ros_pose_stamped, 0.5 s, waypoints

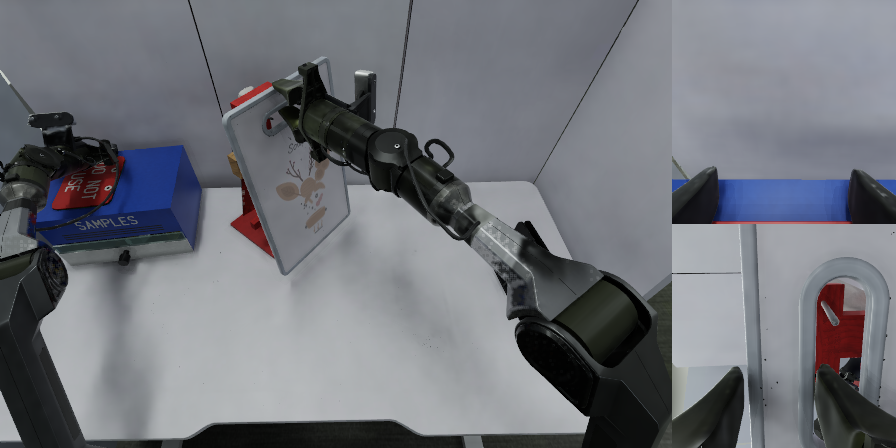R 489 78 385, 72 69 -6, -4 -5 -100, 36. L 634 538 169, 85 11 -52, 13 -99 0, 69. Camera -11 -10 699, 63 2 -78, 1 -100 -2
right_pose: {position: {x: 0.4895, y: 0.0780, z: 0.3854}, orientation: {x: -0.672, y: 0.285, z: -0.274, w: 0.627}}
right_gripper: {position: 0.0358}
left_pose: {position: {x: 0.6344, y: 0.5381, z: 0.1694}, orientation: {x: -0.871, y: -0.054, z: -0.487, w: 0.032}}
left_gripper: {position: 0.0691}

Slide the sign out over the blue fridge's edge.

right_pose: {position: {x: 0.5149, y: 0.1124, z: 0.3759}, orientation: {x: -0.659, y: 0.281, z: -0.276, w: 0.640}}
right_gripper: {position: 0.0000}
left_pose: {position: {x: 0.6208, y: 0.5360, z: 0.1550}, orientation: {x: -0.872, y: -0.053, z: -0.485, w: 0.030}}
left_gripper: {position: 0.0696}
